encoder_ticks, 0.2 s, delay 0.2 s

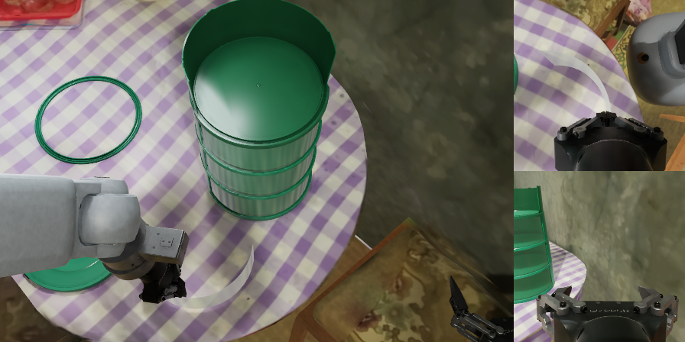R joints -105 73 31 127 14 -14 -2, 418 -212 206, 94 17 -29, 16 -99 -3, 102. L joints 136 45 -49 -100 -49 7 29, 384 246 80, -4 -25 -97, -99 11 1, 2. Camera 155 104 963, 47 4 -88, 8 -100 0
852,2875,2402,3490,2208,1884,2027,102,3596,2565,1485,915,1487,2128,2380,2

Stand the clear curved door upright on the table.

852,2875,2402,3490,2208,1884,2027,102,3601,2565,1485,918,1488,2127,2378,0
